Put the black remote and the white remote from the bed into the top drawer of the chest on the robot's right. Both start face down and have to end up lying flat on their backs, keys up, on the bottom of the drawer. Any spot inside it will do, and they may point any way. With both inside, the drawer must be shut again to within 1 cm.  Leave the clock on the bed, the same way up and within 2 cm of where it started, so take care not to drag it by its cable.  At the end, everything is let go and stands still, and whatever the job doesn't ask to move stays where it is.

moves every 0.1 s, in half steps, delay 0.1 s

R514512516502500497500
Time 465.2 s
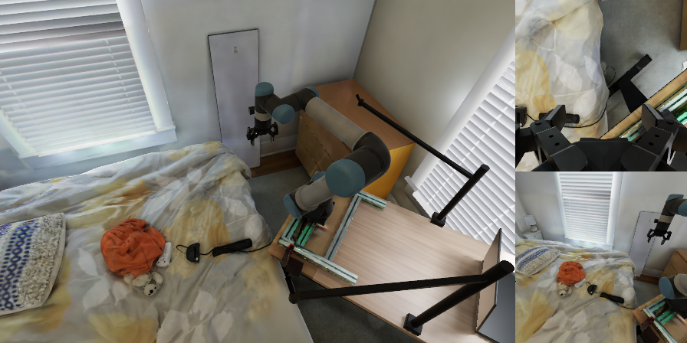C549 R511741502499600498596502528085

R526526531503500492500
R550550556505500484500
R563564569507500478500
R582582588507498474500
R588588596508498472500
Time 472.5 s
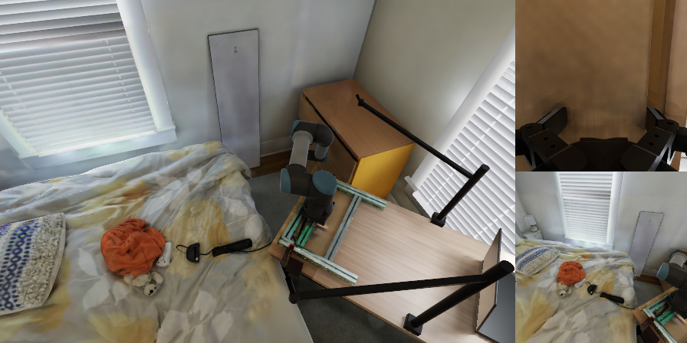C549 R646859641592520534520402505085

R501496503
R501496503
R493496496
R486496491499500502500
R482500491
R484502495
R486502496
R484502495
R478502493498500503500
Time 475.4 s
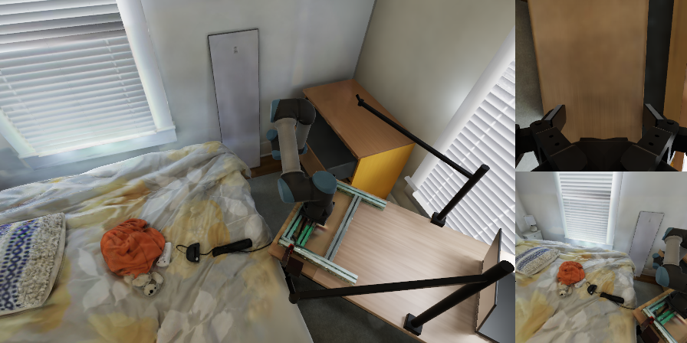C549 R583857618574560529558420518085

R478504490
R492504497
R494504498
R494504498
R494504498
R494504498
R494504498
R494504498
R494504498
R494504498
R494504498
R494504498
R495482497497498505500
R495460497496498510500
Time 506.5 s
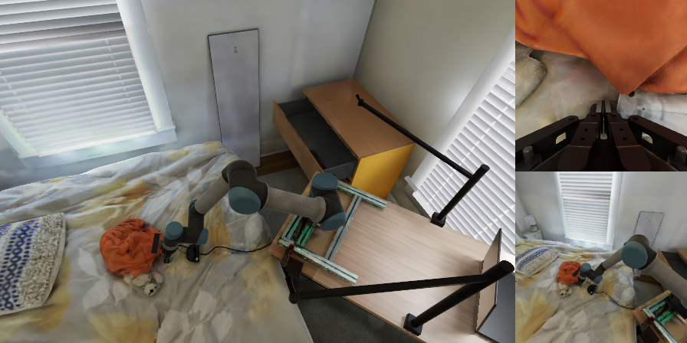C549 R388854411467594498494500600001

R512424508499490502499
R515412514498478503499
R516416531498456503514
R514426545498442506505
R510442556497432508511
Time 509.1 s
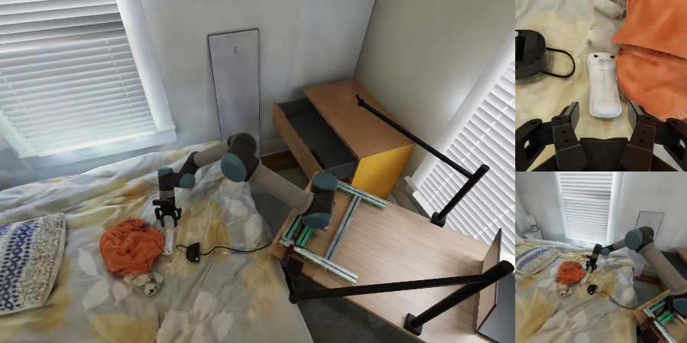C549 R389840447501579439400506505056

R501538477
R498532480
R500522486
R500518488
R500508493500500500460
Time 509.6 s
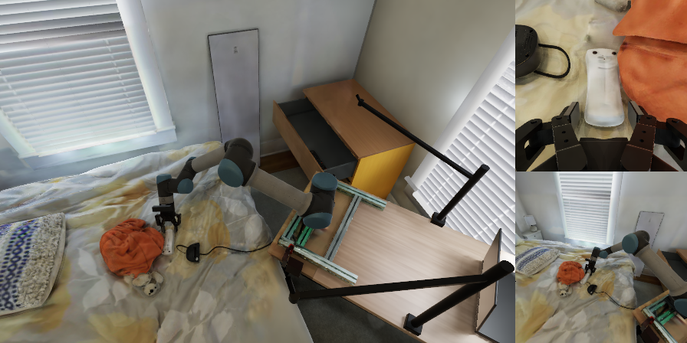C549 R388847443504578438400509504056

R500504493500500500460
R500502496500500500460
R500502496500500500460
R500502496500500500460
R500502496500500500460
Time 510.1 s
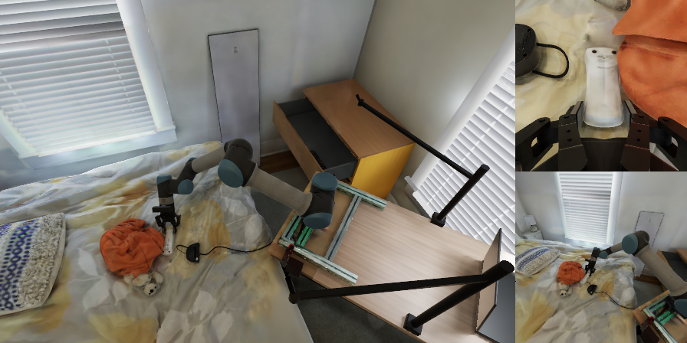C549 R388848443504579438400509504044

hold
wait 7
R508494503
R513488506
R515480510
R513474513
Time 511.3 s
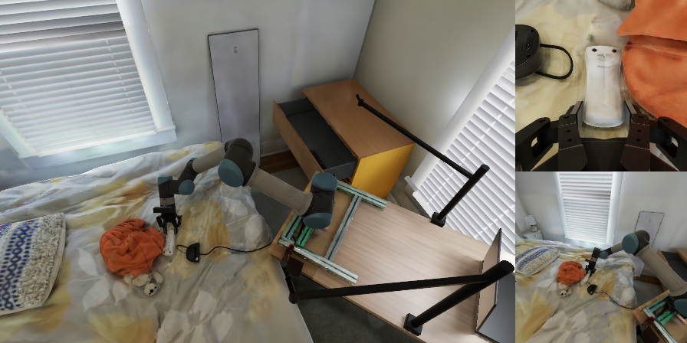C549 R390848442505578438401509504044

R510462514
R509452515
R504434517
R504424517
R504412524
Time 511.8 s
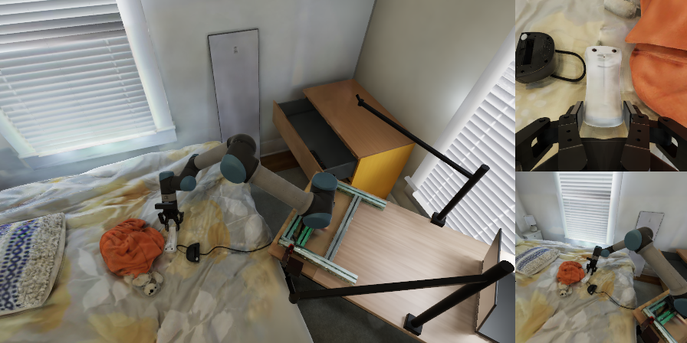C549 R393841444505578438401510504044

R505408529
R506416532
R505428529
R502454520
R499472513
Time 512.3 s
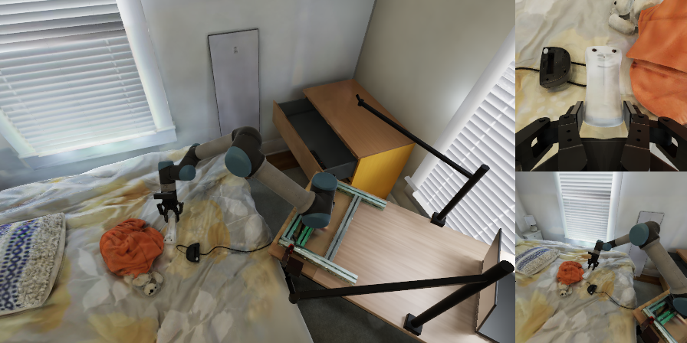C549 R395826448505578438401509504044

R497486508
R497486508
R497490505
R499494502
hold
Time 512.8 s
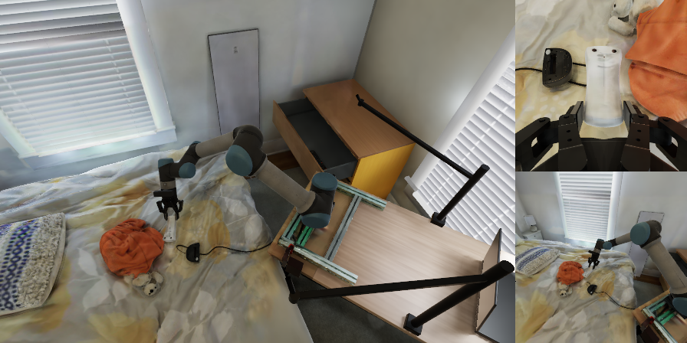C549 R395823449504578438400509504044

hold
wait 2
R516498515505506496490
R536496530509514494490
R567490555516528489490
R585488568520534487490
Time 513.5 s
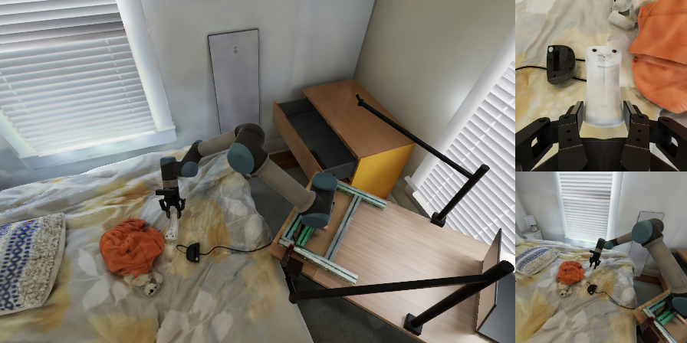C549 R399823452503581441401511510044

R608484588528544482490
R619484597530548479490
R629484603533552478490
R629484603531552477490
R631484603533552478490
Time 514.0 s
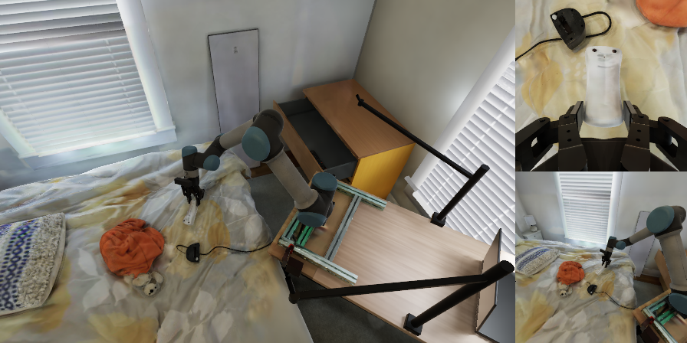C549 R424819473498592460413519546044

R631482603533552478490
R631484603532552480490
R630484604530552479490
R633486601528550478490
R634486599527548477490
